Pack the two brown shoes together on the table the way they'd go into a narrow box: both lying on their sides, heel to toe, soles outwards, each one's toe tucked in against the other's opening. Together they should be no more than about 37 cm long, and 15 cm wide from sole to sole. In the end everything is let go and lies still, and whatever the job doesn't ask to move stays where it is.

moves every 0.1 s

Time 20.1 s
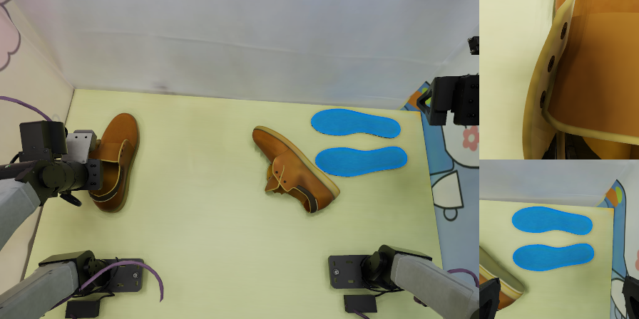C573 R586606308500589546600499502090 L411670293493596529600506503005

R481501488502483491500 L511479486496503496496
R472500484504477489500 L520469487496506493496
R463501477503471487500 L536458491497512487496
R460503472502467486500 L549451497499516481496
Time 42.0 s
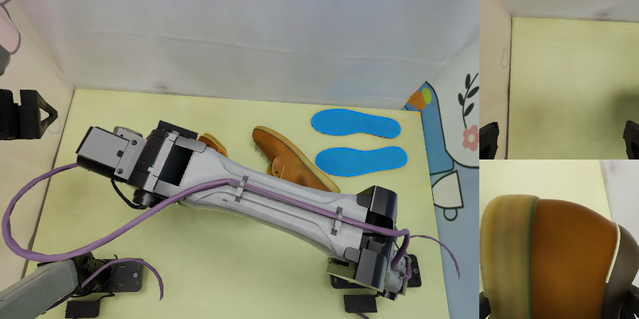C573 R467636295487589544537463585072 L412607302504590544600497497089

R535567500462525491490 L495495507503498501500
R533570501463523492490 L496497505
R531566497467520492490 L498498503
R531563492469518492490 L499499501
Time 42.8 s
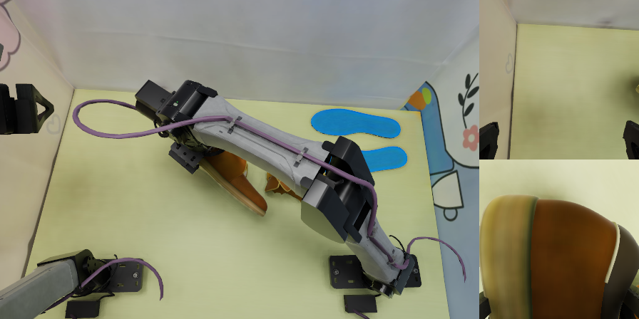C573 R479660305499599513564491576072 L411606304502589546600498499089

R512519476486502493490
R513519476487501493490
R514519477487501492490
R514519477487501492490
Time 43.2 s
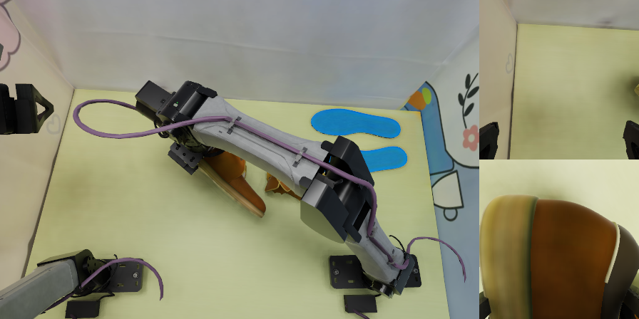C573 R478661305499599511564493576072 L411606304502589546600498499089

R514516479488501492490
R514512483490501493490
R512505487493501495490
R509501491496500496490
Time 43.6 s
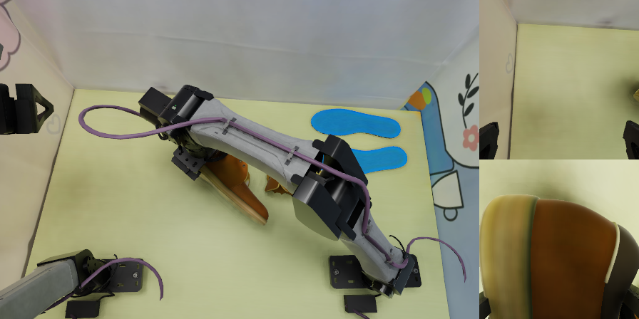C573 R481665301503600502565496576072 L411606304502589546600498499089

R506499495498500497490
R503498498
R501498500
hold
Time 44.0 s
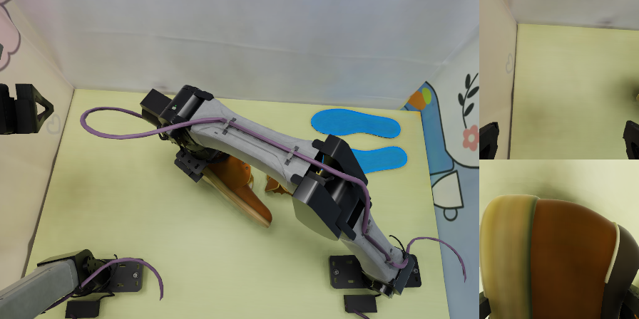C573 R482665299506600500565496576072 L411606304502589546600498499089

R498499502
R498499502
R498499502
R498499502
R498499502
R498499502
R498499501
R498499501
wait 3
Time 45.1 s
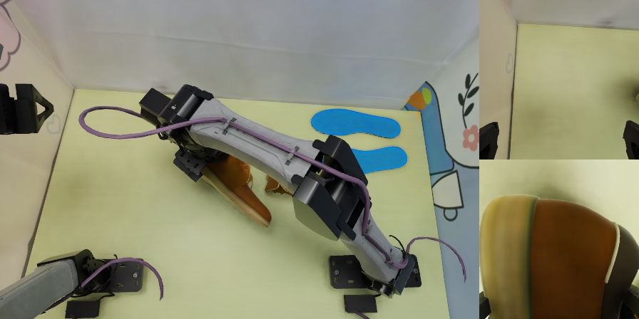C573 R482664300505600501565496576072 L411606304502589546600498499089

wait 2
R501496505501498502490
R503492510502495503490
R510495518502496503490
R518498524502497502490
R525500528
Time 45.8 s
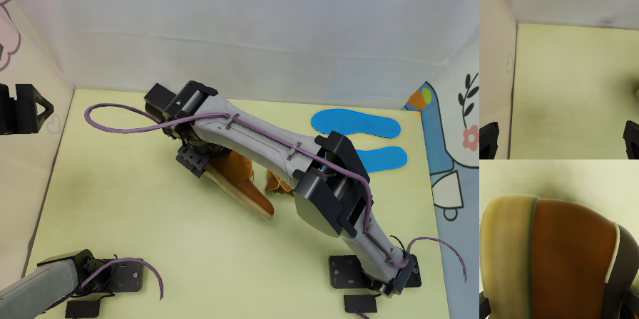C573 R484666304504600501563496578072 L411606304502589546600498499089

R527499528
R523495524502498501490
R518492521503498502490
R514496514502499501490
